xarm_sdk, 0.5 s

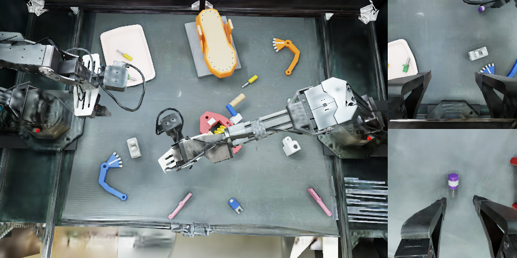R -111 41 34, 16 5 -99, 50 -87 3, 35. L 3 241 198, 0 -32 -95, -100 0 0, 65. Camera -284 22 937, 28 0 -96, 2 -100 1
right.set_servo_cartesian([-111.2, 40.8, 34.5, 178.0, -9.2, 30.4])
right.set_gripper_position(434)
left.set_servo_cartesian([2.9, 241.1, 198.3, -180.0, -18.5, -90.3])
left.set_gripper_position(798)

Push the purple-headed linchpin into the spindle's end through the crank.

right.set_servo_cartesian([-107.3, 44.7, 41.9, 179.1, -9.6, 29.6])
right.set_gripper_position(443)
left.set_servo_cartesian([2.9, 240.8, 198.7, -180.0, -18.5, -90.3])
left.set_gripper_position(797)
